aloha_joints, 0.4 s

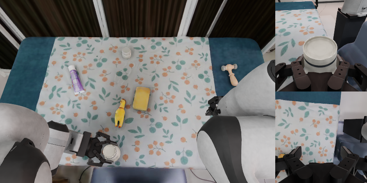R joints 1 -40 0 -154 1 113 45, 330 -242 305, -2 0 -100, -100 -2 2, 85. L joints -19 23 23 -151 -73 109 130, 292 101 40, -20 -85 -49, -97 23 0, 63. Camera 211 -16 867, 41 0 -91, -3 -100 -1
[-0.333, 0.393, 0.394, -2.637, -1.275, 1.905, 2.261, 0.74, 0.015, -0.701, 0.005, -2.680, 0.009, 1.967, 0.784, 1.00]

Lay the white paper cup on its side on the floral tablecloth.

[-0.430, 0.146, 0.427, -2.741, -1.185, 2.097, 2.067, 0.74, 0.015, -0.701, 0.005, -2.680, 0.009, 1.967, 0.784, 1.00]
